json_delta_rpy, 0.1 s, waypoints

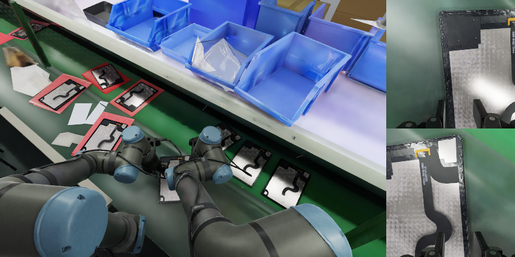R 425 175 38, -13 19 -97, 56 -79 -23, 36. L 345 290 33, 14 -18 -97, 57 -79 23, 35. Camera 51 -115 975, 50 37 -78, 59 -80 0

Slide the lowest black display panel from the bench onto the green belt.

{"right": {"position": {"x": 2.2, "y": 2.5, "z": -0.2}, "rotation": {"roll": 0.0, "pitch": 0.0, "yaw": 3.4}, "grip": 0.41}, "left": {"position": {"x": -4.6, "y": -5.3, "z": -0.2}, "rotation": {"roll": 0.0, "pitch": 0.0, "yaw": 3.3}, "grip": 0.41}}
